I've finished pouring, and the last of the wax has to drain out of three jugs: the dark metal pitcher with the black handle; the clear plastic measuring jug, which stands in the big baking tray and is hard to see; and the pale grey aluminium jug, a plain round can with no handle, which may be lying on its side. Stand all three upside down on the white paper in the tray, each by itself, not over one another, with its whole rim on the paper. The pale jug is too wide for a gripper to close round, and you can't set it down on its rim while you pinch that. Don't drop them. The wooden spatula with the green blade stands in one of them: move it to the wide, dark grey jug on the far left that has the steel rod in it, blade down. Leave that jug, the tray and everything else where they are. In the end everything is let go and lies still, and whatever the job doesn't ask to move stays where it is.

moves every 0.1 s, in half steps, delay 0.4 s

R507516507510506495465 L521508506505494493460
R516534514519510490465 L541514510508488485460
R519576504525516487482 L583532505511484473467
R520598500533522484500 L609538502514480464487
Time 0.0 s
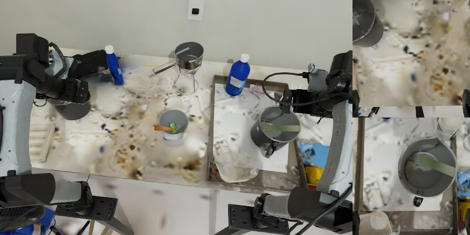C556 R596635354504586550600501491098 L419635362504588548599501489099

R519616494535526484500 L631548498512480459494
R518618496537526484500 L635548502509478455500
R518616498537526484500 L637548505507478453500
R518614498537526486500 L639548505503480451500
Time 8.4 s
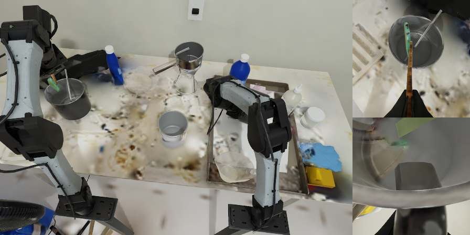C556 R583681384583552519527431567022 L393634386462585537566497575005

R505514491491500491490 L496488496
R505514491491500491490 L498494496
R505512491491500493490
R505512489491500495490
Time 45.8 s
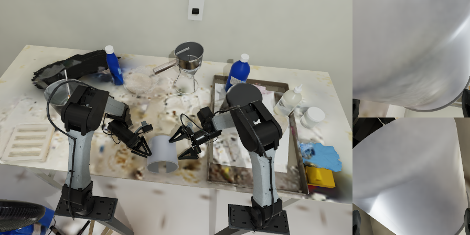C556 R500702347410523462538585463096 L478706342578534448519407468098

R477504488500494500500 L535504524512494481500
R474502487500494500500 L539498528514492478500
R478492486500494498500 L537490526512492481500
R480484484500494496500 L537480524512494483500
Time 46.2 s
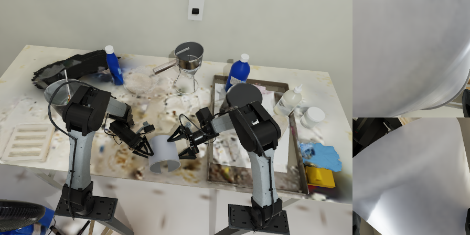C556 R499702347409521464535586463097 L478705341579533448520407470099

R488466483504494496500 L543462526514494482500
R494448485508494497500 L549446527518494482500
R510428485520496496500 L566428537530496479500
R523416489528498497500 L580418548542498475500
R539418490538500498500 L600418554553500472500
R551422492542500500500 L615420558561504469500
R558426494546500501500 L621422561567506467500
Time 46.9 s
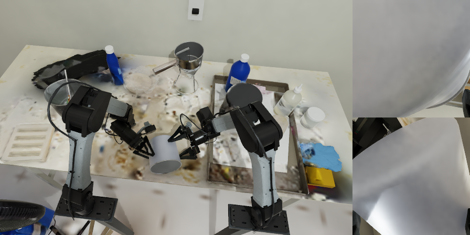C556 R501698347410523464536586465097 L480702341577535447522407469099

R558428496549500503500 L625420563571508466500
R558430496551500505500 L627420561573512466500
R558430496551500505500 L629416561577514466500
R558432498553500506500 L633416560579514463500
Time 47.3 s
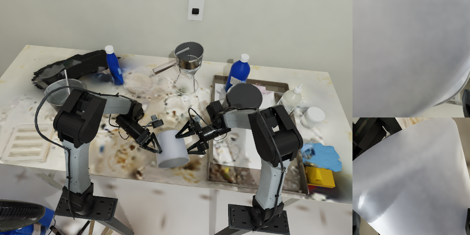C556 R509689347409531471537590477097 L488694342576542450520412456099

R558434498553500508500 L637414558581516463500
R558440498555500510500 L639414558580516461500
R558442500555502510500 L643414555582518461500
R556448500557502510500 L644416551582518459500
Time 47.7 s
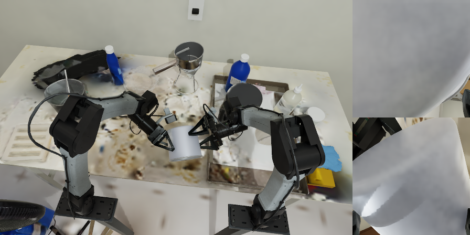C556 R521682348409538483539592496097 L500688345574552456516424437099

R557452504559502510500 L648418549582520457500
R557460506559502510500 L654424546582522455500
R559468508559502510500 L657428542579524453500
R559476508559502510500 L661434537577526453500
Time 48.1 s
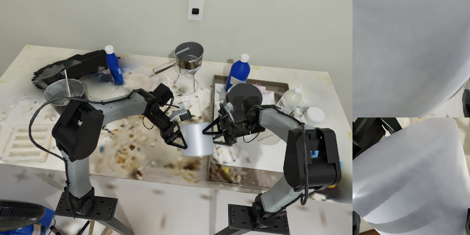C556 R533676349409542497541590516097 L512683348572561465511441420099

R559480508561502510500 L664434531577528452500
R559484508563504507500 L666436527579528451500
R557488510563504507500 L667438522579530451500
R558494512563504507500 L667442516577530452500
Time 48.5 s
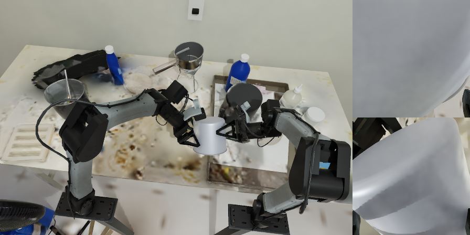C556 R545674350410541512543583535097 L525681352571567478506463407099

R558500516563504507500 L668444512575532452500
R556506516563504507500 L669450504574532454500
R556510514563506507500 L671452498572534454500
R556512516561506506500 L670454490570534454500
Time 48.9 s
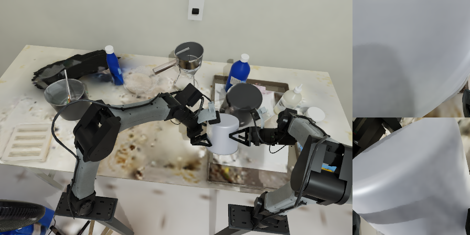C556 R558677351412539527547572552097 L538683356571569490499487401099

R554514516557506506500 L669456482566536455500
R546518517547506505500 L658460473557534454500
R538518520541506506500 L649460466549534452500
R520514518527506507500 L630460458537532454500
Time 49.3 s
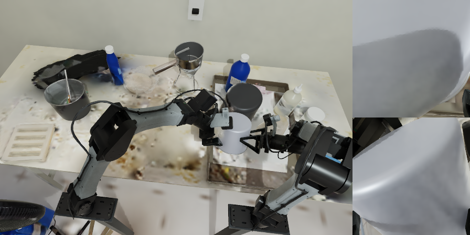C556 R570684353414533539551557564097 L550688361572570502492511401099

R506512515517504510500 L615458451528532457500
R495498513509504511500 L603450447522530457500
R491488509503504514500 L597444443518530460500
R491480509503504512500 L596436441516530460500
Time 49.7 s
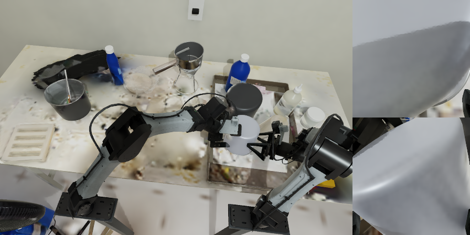C556 R579693354415526547553545572097 L560696364573568510487528405099

R491478507503504512500 L596436441516530460500
R491478507501504512500 L596436441516530460500
R491478507501504512500 L596436441516530460500
R491478507501504512500 L596434439516530460500
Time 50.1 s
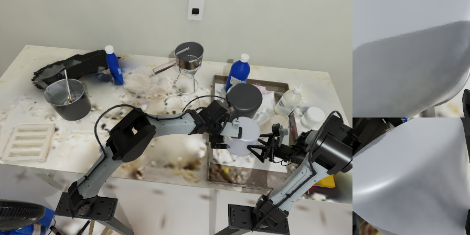C556 R581696355416525548554543573097 L561699364573568512486531406099

R489478507501504514500 L596434439516530460500
R489478507501504512500 L594434440516530460500
R489478507501504514500 L594434440516530460500
R491498509507504511500 L598448441520530458500
R491516509511504509500 L601464443524528457500
R491524507511504511500 L599472443522528457500
R490524505507502511500 L598472439522528457500
R490516505505502510500 L596464439520528458500
R493512507505502508500 L594460442518526458500
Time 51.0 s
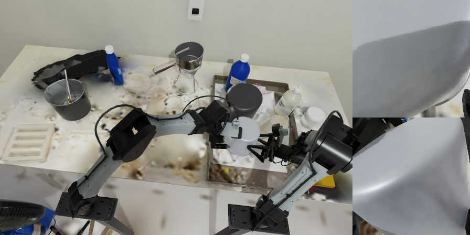C556 R581697355416524548554542573097 L561700365573568512486532406099

R493502509502504500500 L580460455514522458500
R495500509497504494500 L563466467508516461500
R494500505497502488500 L544480477504510465500
R496500502496500482500 L527494489501504472500
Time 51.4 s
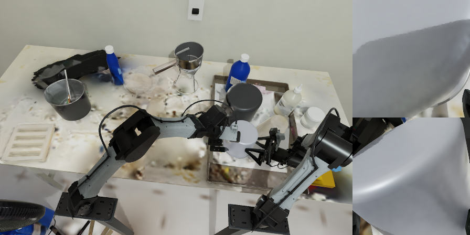C556 R581704355416522549554540574097 L561706365573567514486535407099

R497498494496496480500 L509504493500502478500
R498496484494494483500 L492512499498500482500
R505486471493494491500 L481502496499502488500
R510478461492494497500 L482480500501502490500
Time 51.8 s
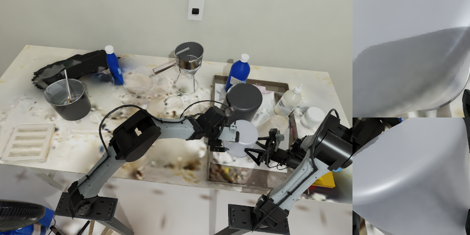C556 R581704356418524552557538573097 L562706366576563515488536408099

R523458455492494499500 L480448500501502494500
R536444456494494501500 L472426505504500496500
R537452468496496496500 L473382511505498493500
R530464477496498496500 L475348515509498489500
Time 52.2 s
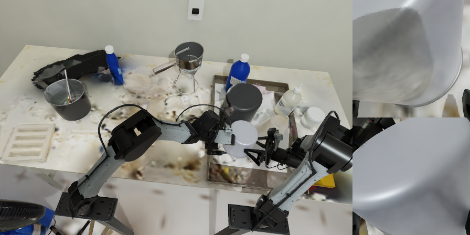C556 R580704354418528550557536574097 L559710363578561512488533406099

R512480481494496497500 L492362521512498485500
R504488483494496497500 L505396524514498482500
R501490486494496497500 L511446525511498487500
R501492488494496497500 L513474525509498491500
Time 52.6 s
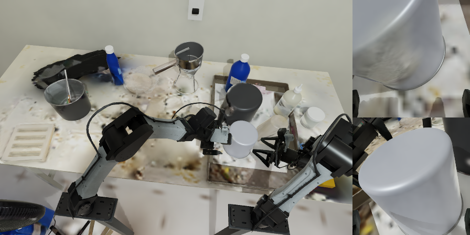C556 R588697351419528552559534573097 L553699360577564509486530405099

R503492488494496497500 L515474525509498489500
R503492488494496497500 L517470528511496489500
R503492490 L517468528511496487500
R501494494 L517468530513496487500
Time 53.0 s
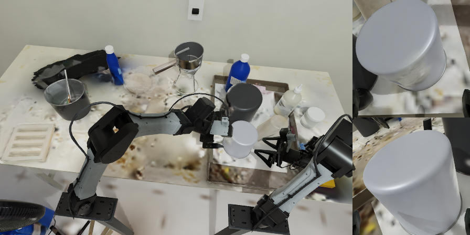C556 R588697351419528552559535573097 L552689360578561509487531406099

R500496496 L517470528511496487500
L516474522511498489500
L512484515507498493500
L507496507
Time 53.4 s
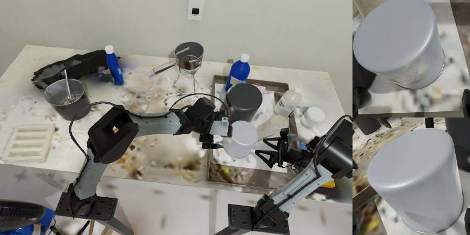C556 R588696350419530550558536573097 L551689360578562509487531406099

L502504504
L500508502
L500510500
L500510500
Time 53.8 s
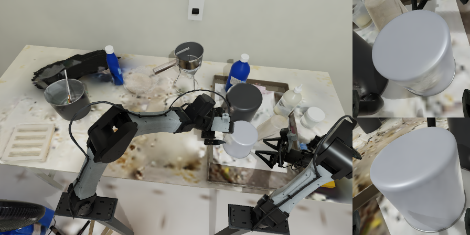C556 R588696349418531549558536573097 L553685363582557512489536407099

L500510498
L500508498
L500508498
L500504498
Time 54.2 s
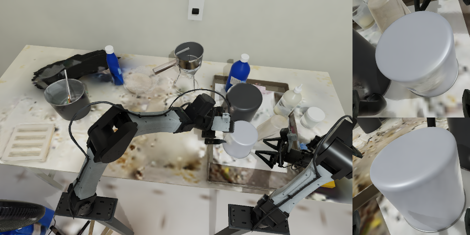C556 R588696349418531549558536573097 L553685364581556513490536407099

hold
hold
hold
hold
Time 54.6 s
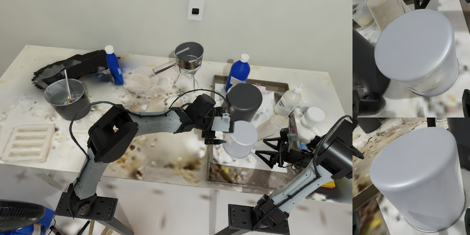C556 R588696349418531549558536573097 L553686364581557513490536407099

hold
hold
hold
hold
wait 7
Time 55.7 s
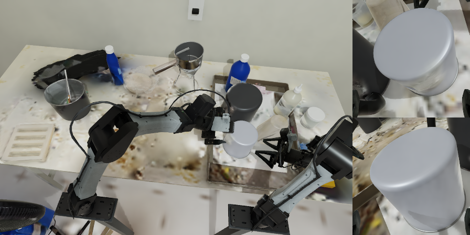C556 R588696349418531549558536573097 L553686364581557513490536407099

hold
hold
hold
hold
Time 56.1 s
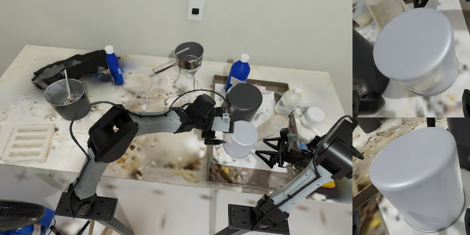C556 R588696349419531549558536573097 L553686364581557513490536407099

done
